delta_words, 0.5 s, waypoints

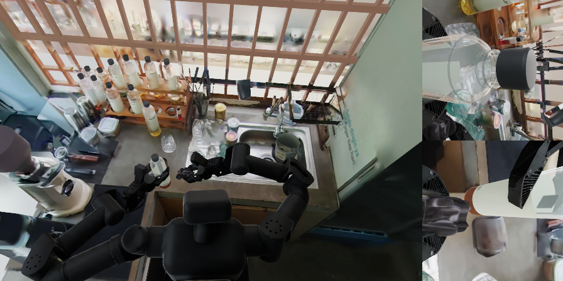R -117 1134 540, -71 69 13, 18 -1 98, 44. L -237 1072 551, 37 42 83, 91 -1 -41, 66. Camera 1292, 0 84 55, 100 0 0

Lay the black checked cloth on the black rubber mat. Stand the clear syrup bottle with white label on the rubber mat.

R left 158 down 19 near 6 tipaway 1 ccw 5 tipleft 11 close 24 L left 191 down 8 near 39 ccw 10 tipleft 1 close 16
